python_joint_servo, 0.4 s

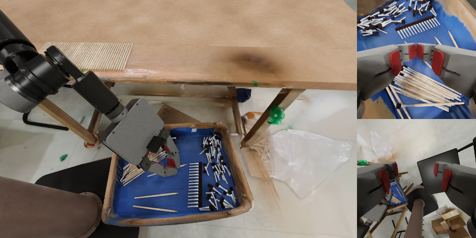R joints -48 109 -102 121 -23 -148 -141, 414 -423 347, 29 -1 -96, -65 -74 -18, 106. L joints -97 -111 144 -52 17 42 -22, 450 3 17, 37 -38 -85, -71 -70 0, 12. Camera 437 -139 562, 13 51 -85, 96 -28 -2
right.servo_j([-0.843, 1.899, -1.776, 2.111, -0.404, -2.575, -2.456])
right.gripper.move(0.106)
left.servo_j([-1.686, -1.941, 2.521, -0.903, 0.304, 0.738, -0.378])
left.gripper.move(0.012)

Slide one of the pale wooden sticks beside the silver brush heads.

left.servo_j([-1.659, -1.930, 2.498, -0.942, 0.358, 0.755, -0.434])
